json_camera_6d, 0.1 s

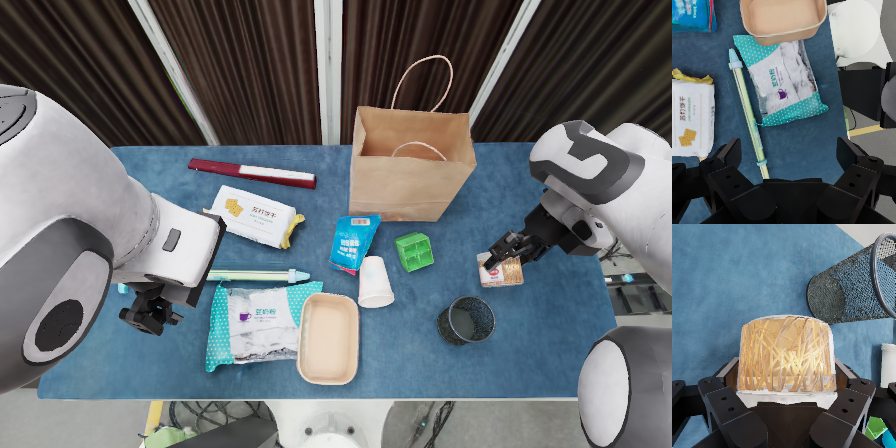R 342 90 743, -43 70 58, -84 -8 -53, 74. L -203 82 490, 0 43 90, -22 88 -42, 85. Camera 776, 0 -40 -92
{"right": {"position": [0.342, 0.090, 0.743], "rotation": [0.324, 0.714, -0.620, -0.843, -0.079, -0.532], "gripper": 0.074}, "left": {"position": [-0.203, 0.082, 0.490], "rotation": [0.976, 0.199, -0.089, -0.218, 0.882, -0.417], "gripper": 0.085}}

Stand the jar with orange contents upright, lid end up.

{"right": {"position": [0.347, 0.113, 0.712], "rotation": [0.378, 0.828, -0.413, -0.793, 0.059, -0.606], "gripper": 0.035}, "left": {"position": [-0.203, 0.082, 0.490], "rotation": [0.976, 0.199, -0.089, -0.218, 0.882, -0.417], "gripper": 0.085}}
